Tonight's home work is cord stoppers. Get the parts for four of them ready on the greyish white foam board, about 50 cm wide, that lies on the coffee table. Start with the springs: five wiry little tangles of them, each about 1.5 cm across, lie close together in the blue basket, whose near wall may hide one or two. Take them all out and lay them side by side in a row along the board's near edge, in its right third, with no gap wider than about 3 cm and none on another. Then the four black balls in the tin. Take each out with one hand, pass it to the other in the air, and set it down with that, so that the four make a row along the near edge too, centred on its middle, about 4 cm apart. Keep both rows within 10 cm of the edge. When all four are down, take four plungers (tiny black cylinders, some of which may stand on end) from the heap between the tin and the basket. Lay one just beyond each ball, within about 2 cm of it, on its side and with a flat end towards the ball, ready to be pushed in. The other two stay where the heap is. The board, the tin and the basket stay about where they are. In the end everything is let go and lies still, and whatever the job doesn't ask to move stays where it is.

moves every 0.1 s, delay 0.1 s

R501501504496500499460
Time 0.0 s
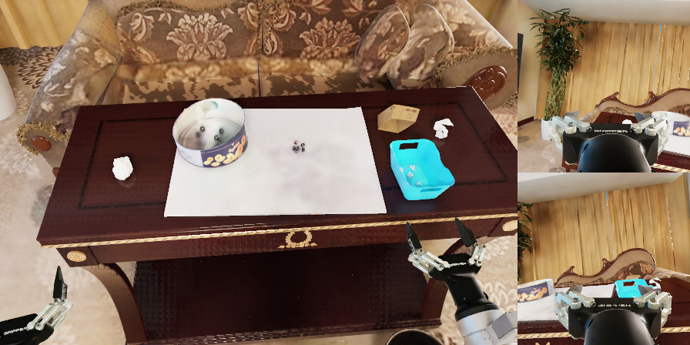C550 R582665361482492598598510519103e598698202 L401656328477495597597492523103e439685169

R501501507491499498460
R502495511488499496460
R503494514486499495460
R503492516485498495461e540490543
R503492516485498495473e582455540
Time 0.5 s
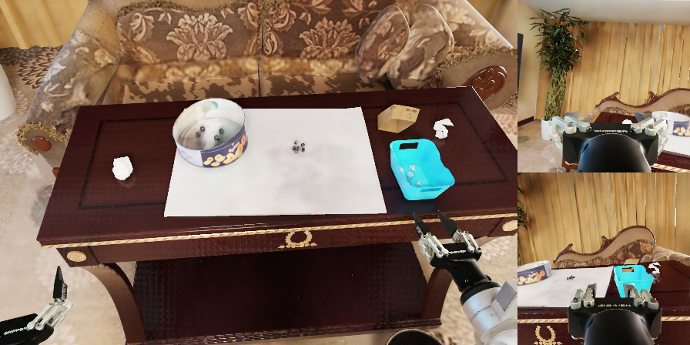C550 R582668366480516597598510519043e608695213 L401656328477495597597492523103e439685169

R503495516485498494488
R504502516483498493500
R504502516483499493500e565412545
R507499517484499493500e548412545
R507500517484499493500
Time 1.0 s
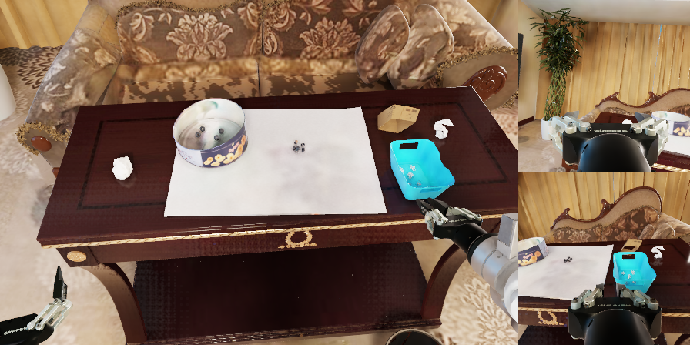C550 R582667373479546586598508520023e643662236 L401656328477495597597492523103e439685169

R510499518484499493500
R508498518483499494500e510414540
R512499518481500494500e502400540
R516499519478500493500e491379543
R524497520476501492500e477356543
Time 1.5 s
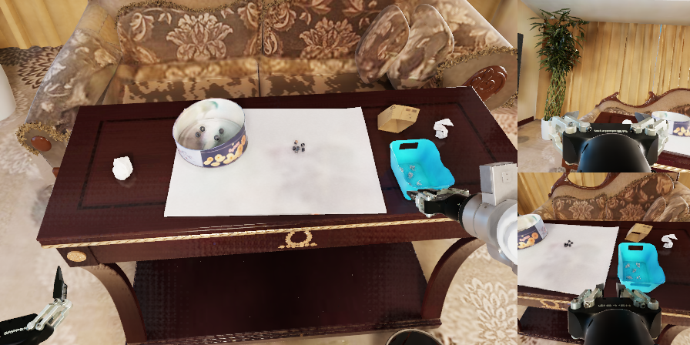C550 R578669379478565573597506524023e649631255 L401656328477495597597492523103e439685169

R533494518479503491500e475364534
R549488519480506489500e464354529
R562483520482508487500e455355522
R569478518487510488500e458375509
R571473516494511489500e465402497
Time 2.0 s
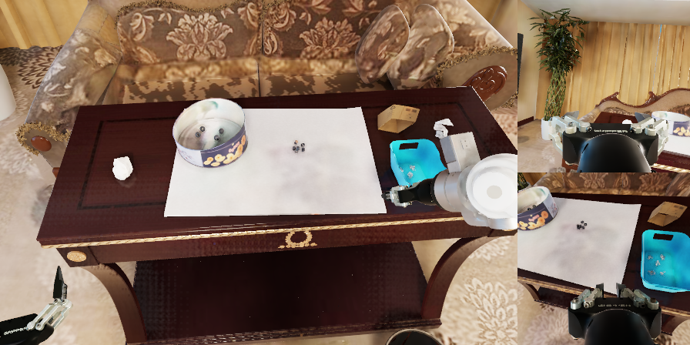C550 R568674381475580554595509531023e641603270 L401656328477495597597492523103e439685169

R560474516496510491500e468429498
R532486512495505494500
R508499507492500497500
R506499508492500497500e443451522
R509497508495501496500e454464515
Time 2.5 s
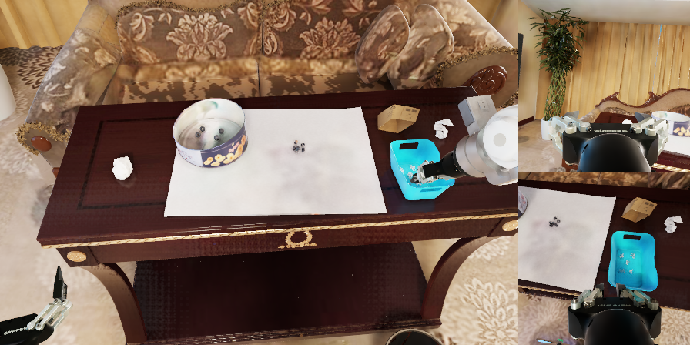C550 R583669387486588545597503524023e625573273 L401656328477495597597492523103e439685169

R511497505499501497500
R506500501
R502499500
hold
hold
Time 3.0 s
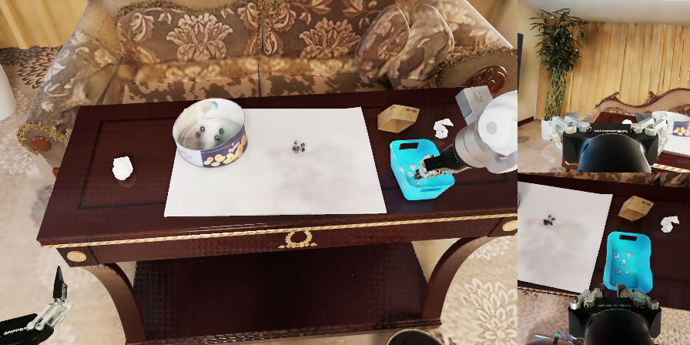C550 R585668388489590542597501523023e614565277 L401656328477495597597492523103e439685169

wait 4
R506505507499502499500
R513510514498503498500
R520516520497504497500
R523518523497505496500e471503529
R521516520498505496500e472503526
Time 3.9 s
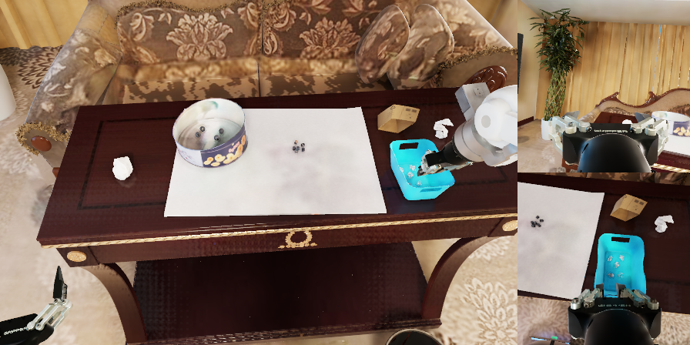C550 R590672394493591540598499519023e610566282 L401656328477495597597492523103e439685169

R515517515499503497500
R510520511
R505520508499501499500
R504516507e483504514
R502512506e481501512
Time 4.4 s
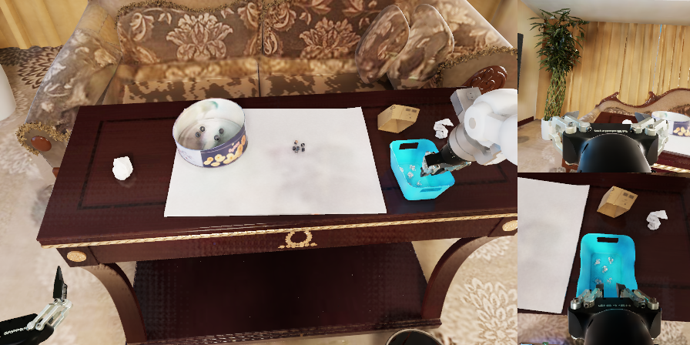C550 R595681400497592539599497515023e603570291 L401656328477495597597492523103e439685169

R505510503
R503510502
R500509502
R499508502e490502507
R499508502e489501507
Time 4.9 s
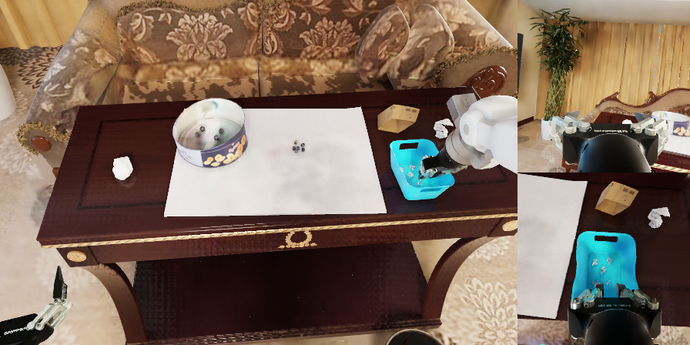C550 R596685402498592539599496515023e598571294 L401656328477495597597492523103e439685169

R501508502
R501505501
R499502501
hold
hold
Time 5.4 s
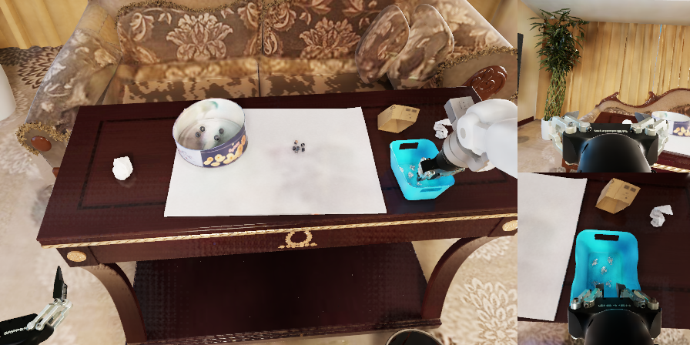C550 R596687402498592539599496515023e596571295 L401656328477495597597492523103e439685169

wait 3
R500503500
R501506500
R501508500
R501506500
R501505501
R501505502
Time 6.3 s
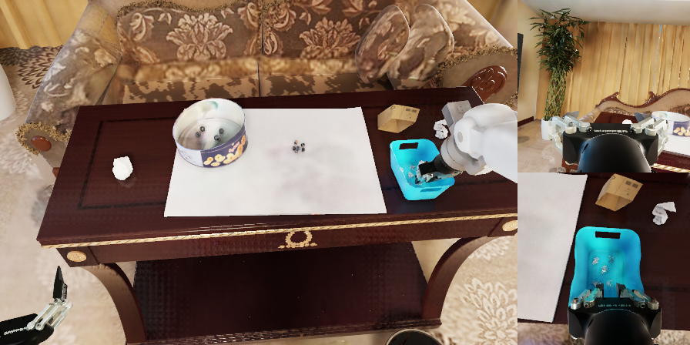C550 R596690403498592539599496515023e595573296 L401656328477495597597492523103e439685169

R501506501
R500505501
R500505502
R500505502
R500500500
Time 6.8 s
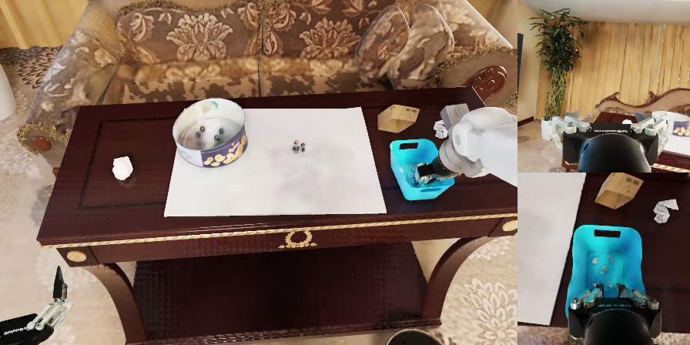C550 R596692403498592539599496515023e595574298 L401656328477495597597492523103e439685169

R500500500
hold
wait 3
R499500499
R499500498
R499500498500500500477
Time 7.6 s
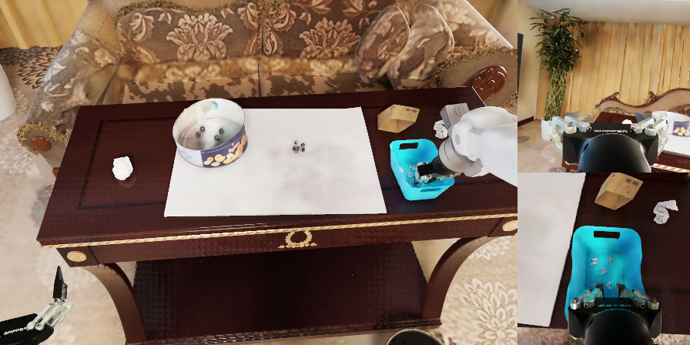C550 R596692404498592539599496515023e595575298 L401656328477495597597492523103e439685169

R499500498500500500477
R500500499500500500487
R500499499500500500490
R500499499500501500490
R501499499500501500490
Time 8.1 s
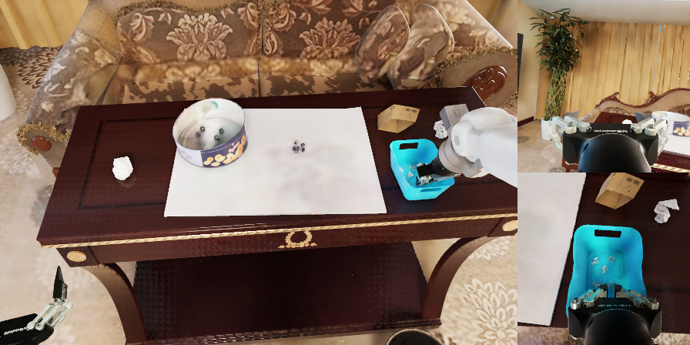C550 R596692403498592539599496514011e595574297 L401656328477495597597492523103e439685169

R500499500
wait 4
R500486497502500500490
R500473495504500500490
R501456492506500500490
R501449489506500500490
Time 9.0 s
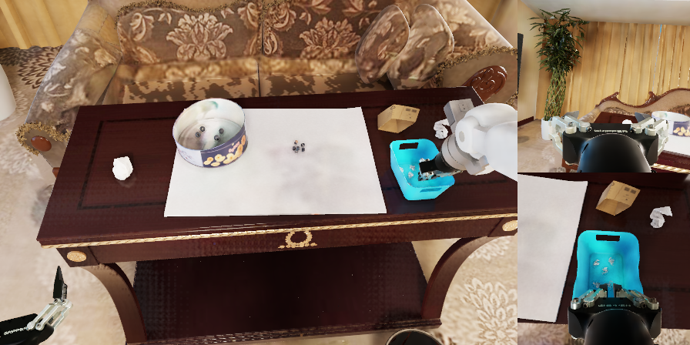C550 R595685402498591542599496514007e596569294 L401656328477495597597492523103e439685169

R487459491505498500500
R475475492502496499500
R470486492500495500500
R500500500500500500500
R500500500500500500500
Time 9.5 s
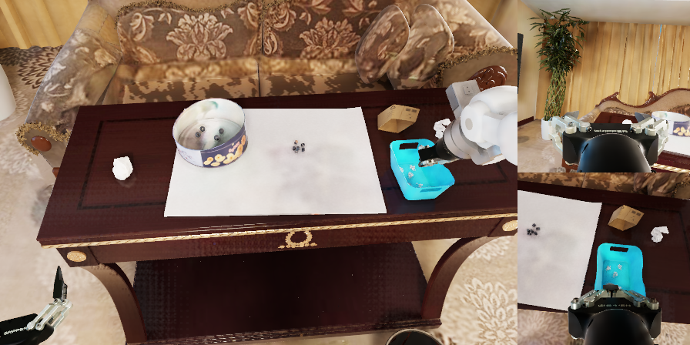C550 R588670398496588547598494518000e596559284 L401656328477495597597492523103e439685169

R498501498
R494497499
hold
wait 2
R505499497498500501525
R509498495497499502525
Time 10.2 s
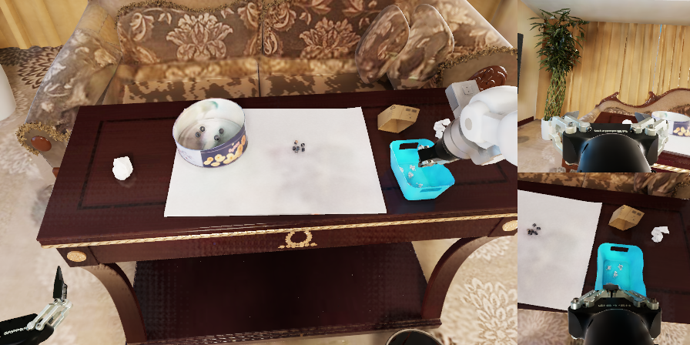C550 R587670398496589546598495518002e596559284 L401656328477495597597492523103e439685169

R511496497498499502520
R507497499499500502506
R505498499499500502500
R507499498498499501500e495499501
R509499497498499501500e494498502
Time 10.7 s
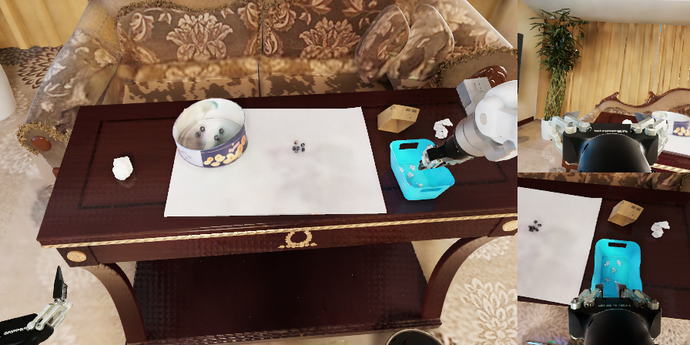C550 R590669396492590542598499520025e598560283 L401656328477495597597492523103e439685169

R510499497498500501500
R508499497
R505499500
hold
hold
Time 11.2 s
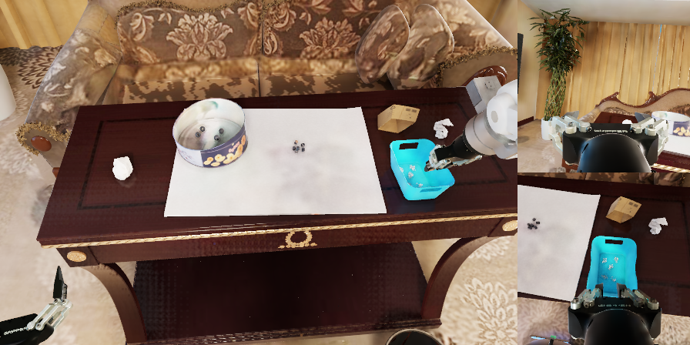C550 R593669395491591540598501520025e597560284 L401656328477495597597492523103e439685169

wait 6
R500508511500499500500
R501516522501498500500
R500524525502498501500
R498523522
R499521517
R498516514501499500500
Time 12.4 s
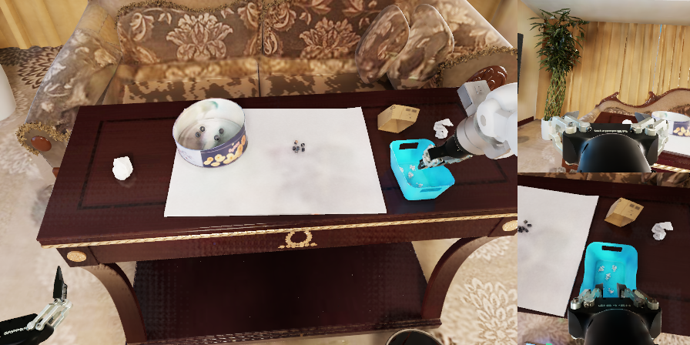C550 R594678404489590541598501522025e597568292 L401656328477495597597492523103e439685169

R497511511
R497510507e493506508
R497509505e493504506
R499509502
R499508502
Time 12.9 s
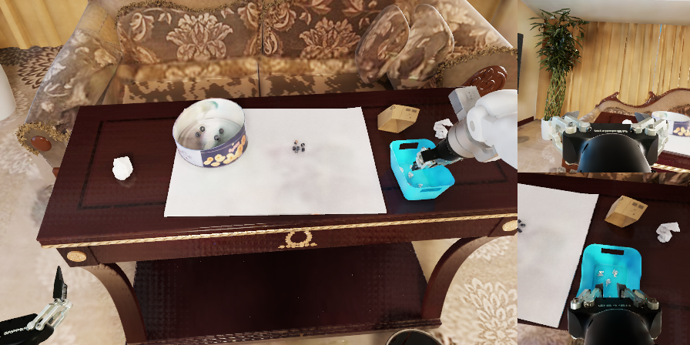C550 R593684408489590542597501523025e595572296 L401656328477495597597492523103e439685169

R499507503
R498507503
R497507503
R497505502
R498502502
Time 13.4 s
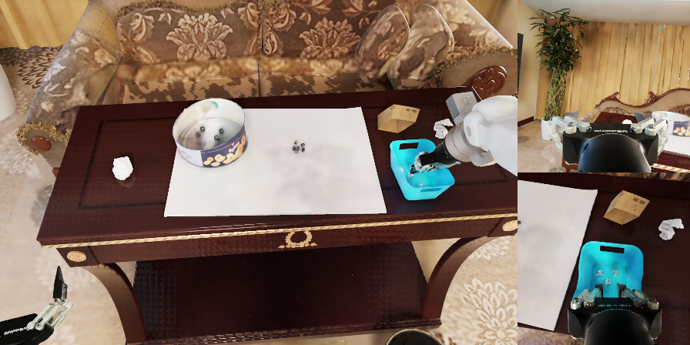C550 R593687408489590542597501523025e594575298 L401656328477495597597492523103e439685169

R498500502
R498499501
R498499501
R498500501
R498500501
R498499501
R498499501
R498500501
R498500501
R498499501
R498499501
R498500501
R498500501
R498499501
R498500501
R498500501
R498499501
R498499501
R498500501
R498500501
R498499501
R498499501
R498500501
R498500501
R497503503
R496506504
R496508505
R497505504
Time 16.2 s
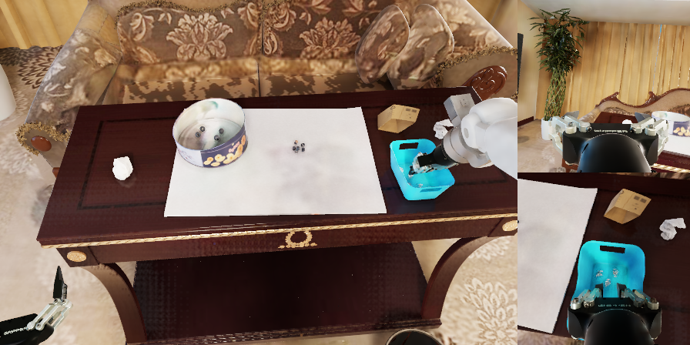C550 R593689409489590542597501523025e594576299 L401656328477495597597492523103e439685169

R497505504
R497505504
R497507503
R498505502
R498502502501500500475
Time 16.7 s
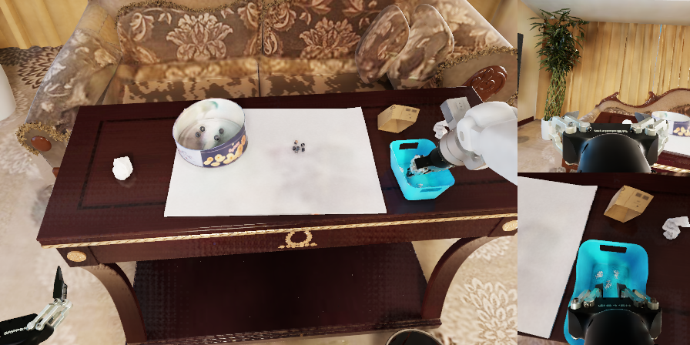C550 R593692410489590542597501523025e594578301 L401656328477495597597492523103e439685169

R498500502501500500475
R497500500500500500485
R497500500500500500490
R497500500500500500490
R497500500500500500490
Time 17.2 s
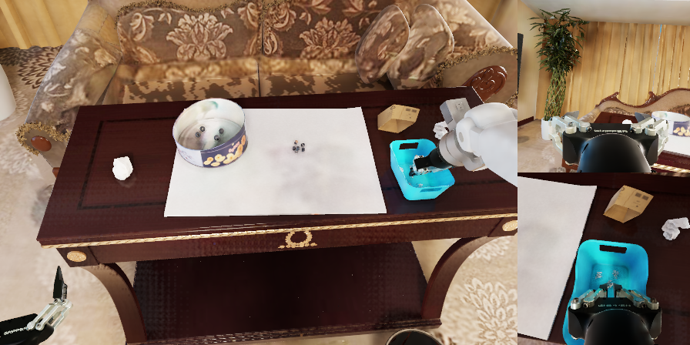C550 R593692411489590543597501523012e594578301 L401656328477495597597492523103e439685169

R497500500
R497500500
R497500500
hold
hold
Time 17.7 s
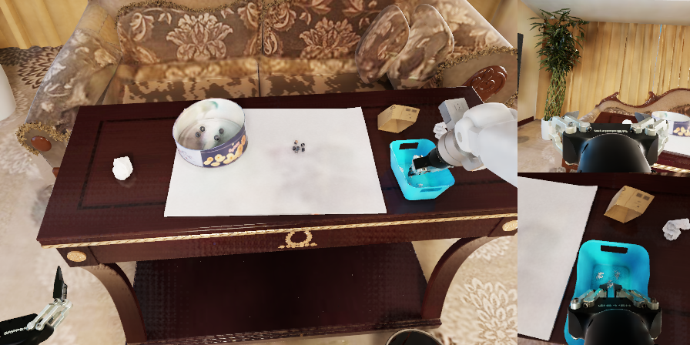C550 R592692411489590543597501523012e594578300 L401656328477495597597492523103e439685169

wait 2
R501487497501500499490
R502474494503500498490
R503456492504500496490
R504448489505500495490
R487455488504498497490e500469473
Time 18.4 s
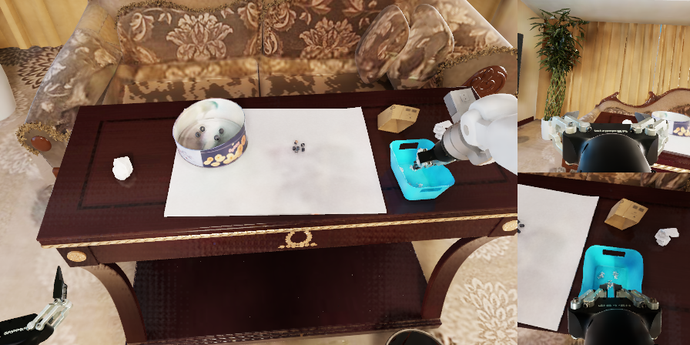C550 R592680408492588546597497523012e593570295 L401656328477495597597492523103e439685169

R469468486502497498490e496475478
R460488488500497500490
R461499492499496501490
R465507493498497501490
R479504496
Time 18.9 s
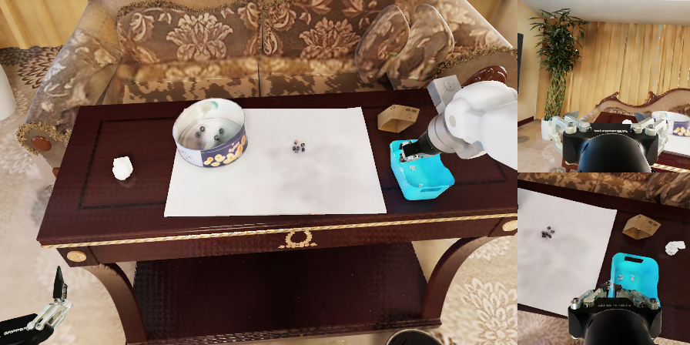C550 R578670402492588547596495527012e591560288 L401656328477495597597492523103e439685169

R478505496499498500490
R473507495499497501490
R463509494499496501490e502504503
R479507496e508505502
R477508495499498502490
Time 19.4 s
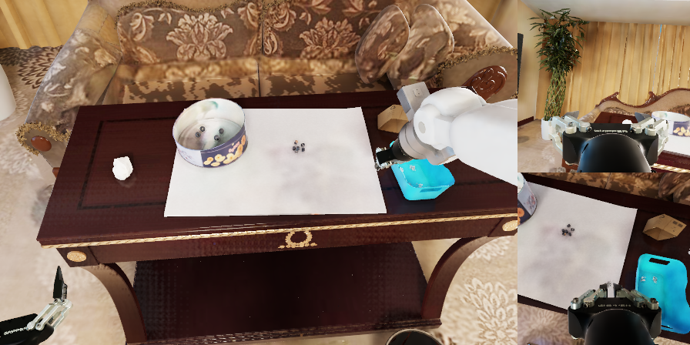C550 R564673399489588545595496531012e588560289 L401656328477495597597492523103e439685169

R473509495499498501490
R465512493499497501490
R478507496e505506504
R480508495499498501490e509509505
R472509495498498502490
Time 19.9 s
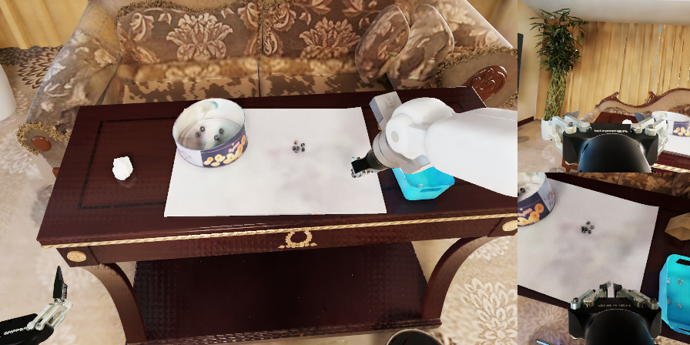C550 R552677396486589544594497534012e587562291 L401656328477495597597492523103e439685169

R463512492498497502490
R478507496e503508506
R483510497499498500490e508512508
R481514497
R478515496499498501490
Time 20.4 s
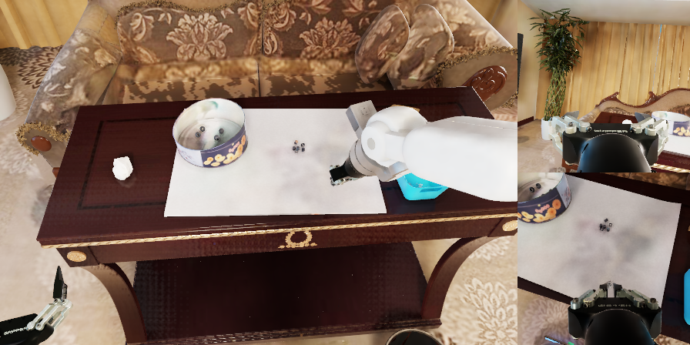C550 R539681393484590541593500537012e587566294 L401656328477495597597492523103e439685169

R483512497e503511508
R489509498e508512507
R494510499
R498510500
R500510500
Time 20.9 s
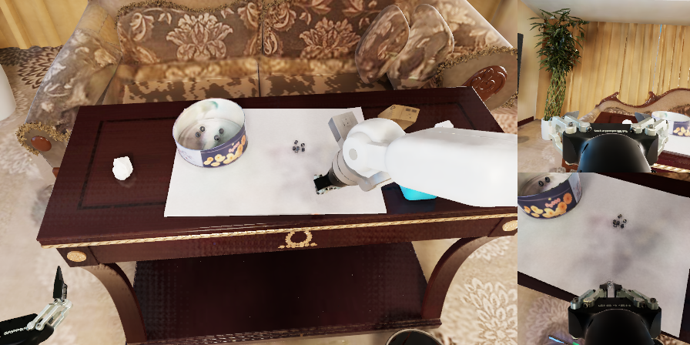C550 R533686391482590540592501539012e588570297 L401656328477495597597492523103e439685169

R500508501
R500509500e508510504
R500509501e509511504
R499509500
R500505501500499501514
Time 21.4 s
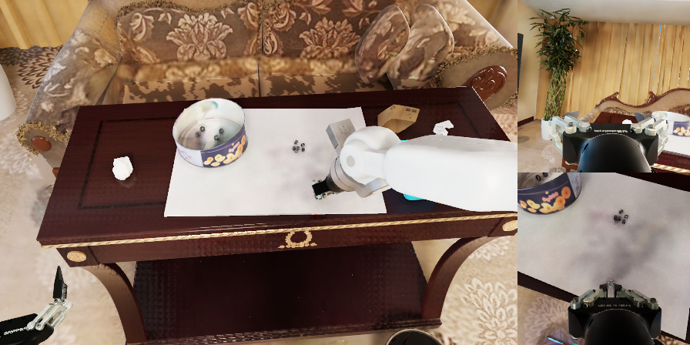C550 R532690391482590540592501539012e589573299 L401656328477495597597492523103e439685169

R502501502500500500510
R502500502500500500508
R501500502
hold
hold
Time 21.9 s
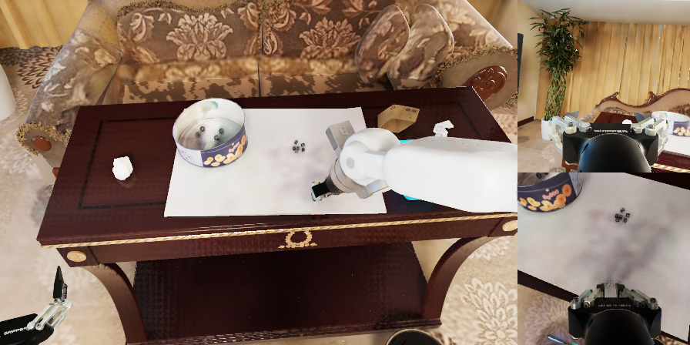C550 R532691391482590540592501540021e590574299 L401656328477495597597492523103e439685169

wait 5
R504486500
R507472500
R518469504500498500500
R527477504498496499500
R536482506497496498500
R523487506
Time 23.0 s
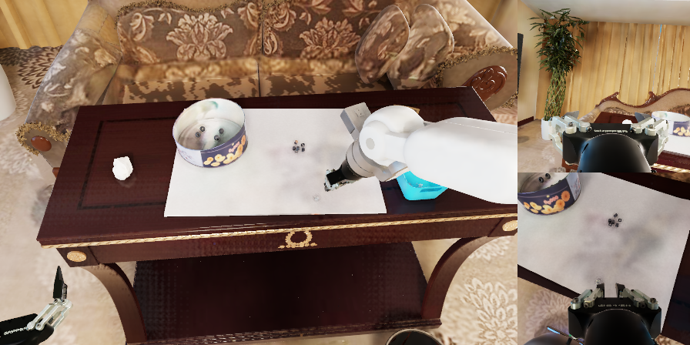C550 R540682392481591536589501545021e593571296 L401656328477495597597492523103e439685169

R524489506499498499500e496490494
R529491503498495499500e492488494
R541487507499495497500
R529491505499498498500
R526491505498498499500e490493498
